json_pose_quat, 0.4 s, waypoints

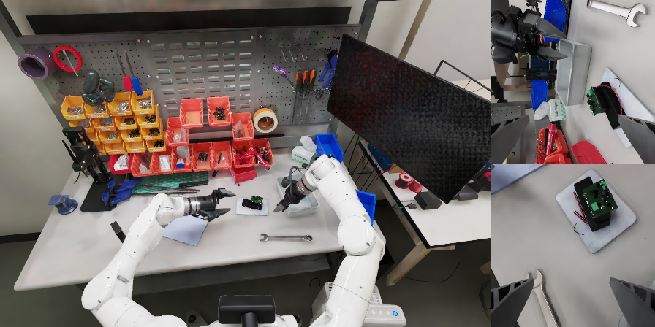R 553 -151 115, 1 54 -84, 79 -52 -33, 71. L 554 70 159, 36 -85 -37, -20 32 -93, 82. Camera -104 7 1058, 70 0 -71, 0 -100 0
{"right": {"position": [0.553, -0.151, 0.115], "rotation": [0.250, -0.863, -0.422, -0.126], "gripper": 0.071}, "left": {"position": [0.554, 0.070, 0.159], "rotation": [0.097, -0.188, 0.807, -0.551], "gripper": 0.082}}

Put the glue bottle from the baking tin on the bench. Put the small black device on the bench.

{"right": {"position": [0.592, -0.187, 0.129], "rotation": [0.104, -0.831, -0.535, -0.114], "gripper": 0.063}, "left": {"position": [0.570, 0.029, 0.148], "rotation": [0.159, -0.073, 0.911, -0.373]}}
